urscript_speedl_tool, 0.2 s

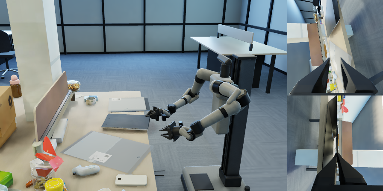R 22 802 1755, -82 1 -58, 0 -100 -2, 2. L 108 744 1398, -80 34 50, 30 94 -17, 29. Base. Camera 834, 0 34 94, 100 0 0

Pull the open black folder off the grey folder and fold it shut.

speedl(in_tool([-0.003, -0.006, -0.003, 0.02, 0.00, -0.01]), a=5) # right
rq_move(255) # right
speedl(in_tool([0.000, 0.000, 0.000, 0.00, 0.00, 0.00]), a=5) # left
rq_move(171) # left
set_base([0.000, 0.000, 0.00])
